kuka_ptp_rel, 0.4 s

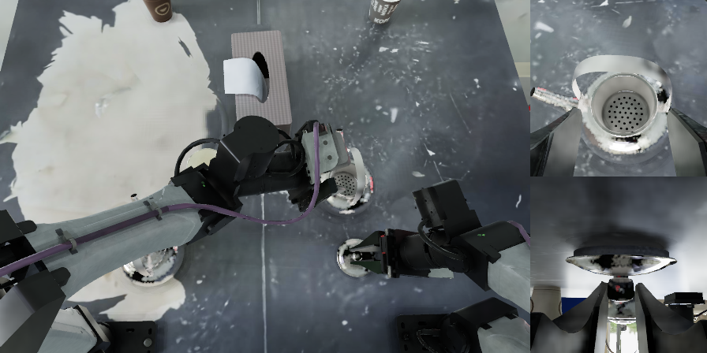R joints 18 65 19 -33 -26 114, 138 -156 32, 4 47 -88, -100 6 -1, 19. L joints -49 99 53 27 27 13, 262 -99 152, 21 -93 -29, -98 -20 -7, 60. Camera 45 19 728, 34 -1 -94, -2 -100 0

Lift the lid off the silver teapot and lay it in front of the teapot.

R: PTP_REL {A1 -2.95, A2 -5.11, A3 5.57, A4 -12.42, A5 -0.36, A6 -3.52}
R: GRIP(49.8)
L: GRIP(59.9)
